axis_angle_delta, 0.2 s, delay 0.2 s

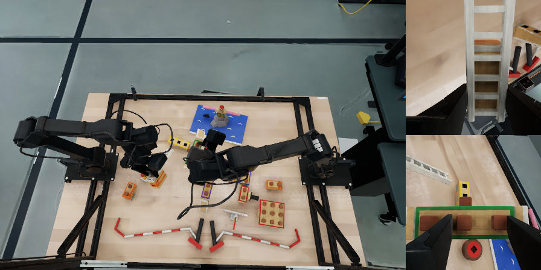R 2 44 241, 59 51 -62, 81 -38 45, 45. L -66 208 160, -43 -38 -82, -19 -85 50, 31. Camera -307 13 1034, 42 1 -91, 2 -100 0

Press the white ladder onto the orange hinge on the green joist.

right gripper: 0.0
left position: 1.4 -1.1 0.8; rotation: -0.17 0.56 0.81 10.8; gripper: 0.0
